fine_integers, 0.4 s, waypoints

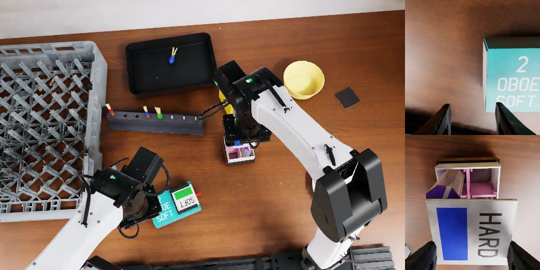R 303 -105 129, -3 -2 -100, 5 -100 2, 55. L 152 157 92, -1 1 -100, 31 -95 -2, 36. Camera 21 11 915, 36 -2 -93, -8 -100 -1
30275,-10480,12928,31185,799,-466,5504,15218,15737,9209,-30878,-4978,152,3559

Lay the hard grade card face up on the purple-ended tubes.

30358,-10112,13651,31355,977,44,4997,15173,15687,9191,-30880,-4975,147,3462
